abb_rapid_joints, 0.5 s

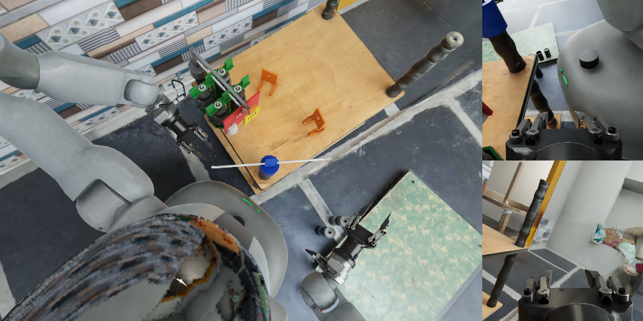R joints -17 11 -77 130 27 11 75, 420 -280 468, 100 0 -2, 1 -91 42, 52. L joints 55 20 23 -120 -25 -34 29, 213 231 385, 3 -75 -66, -95 17 -24, 39. Camera 128 8 1257, 16 14 -98, 67 -75 0
T_ROB_R: MoveAbsJ [-16.7,11.0,-76.8,130.1,27.1,11.3,75.5], vmax, fine, tool0;
T_ROB_R: g_MoveTo 52.1;
T_ROB_L: MoveAbsJ [55.2,20.2,23.0,-120.3,-25.1,-33.8,29.1], vmax, fine, tool0;
T_ROB_L: g_MoveTo 38.7;

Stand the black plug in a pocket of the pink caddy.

T_ROB_R: MoveAbsJ [-25.8,9.0,-70.4,134.8,56.0,19.9,73.9], vmax, fine, tool0;
T_ROB_R: g_MoveTo 59.5;
T_ROB_L: g_MoveTo 40.1;
